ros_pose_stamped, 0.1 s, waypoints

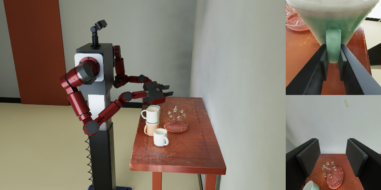R 525 -262 384, 87 49 0, 43 -77 -47, 44. L 401 163 68, 19 -76 -63, -97 -23 -1, 15. Camera 516 -1777 904, -10 93 -34, 99 10 0
right_pose: {position: {x: 0.5249, y: -0.2619, z: 0.3844}, orientation: {x: -0.709, y: -0.011, z: -0.619, w: 0.338}}
right_gripper: {position: 0.0443}
left_pose: {position: {x: 0.4006, y: 0.1627, z: 0.0676}, orientation: {x: 0.706, y: -0.561, z: 0.342, w: 0.265}}
left_gripper: {position: 0.0146}

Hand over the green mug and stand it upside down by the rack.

right_pose: {position: {x: 0.5252, y: -0.2619, z: 0.3839}, orientation: {x: -0.711, y: -0.010, z: -0.619, w: 0.335}}
right_gripper: {position: 0.0442}
left_pose: {position: {x: 0.3997, y: 0.1634, z: 0.0509}, orientation: {x: 0.706, y: -0.560, z: 0.342, w: 0.266}}
left_gripper: {position: 0.0000}
